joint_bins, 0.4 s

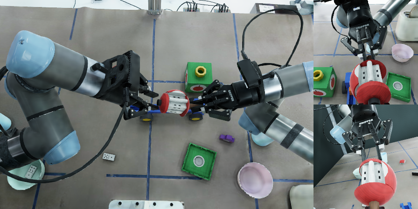R joints 44 -63 77 26 137 38, 396 -135 255, -19 93 -31, 96 10 -27, 16. L joints -35 -126 -105 -130 -123 0, 394 -14 294, 2 -69 -72, -100 -3 -1, 32. Camera 195 -22 807, 35 0 -94, 2 -100 1

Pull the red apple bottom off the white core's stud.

128 128 128 128 128 128 0 128 128 129 128 128 128 91
